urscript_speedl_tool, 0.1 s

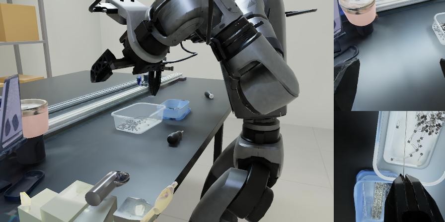R -38 179 803, -6 99 -15, -96 -2 29, 0. L -84 73 467, -59 56 58, 68 -4 73, 80. Camera 269, 0 28 96, 100 0 0

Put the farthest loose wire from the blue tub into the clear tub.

speedl(in_tool([0.030, 0.006, 0.007, 0.04, 0.05, -0.02]), a=5) # right
rq_move(255) # right
speedl(in_tool([0.000, 0.000, 0.000, 0.00, 0.00, 0.00]), a=5) # left
rq_move(0) # left
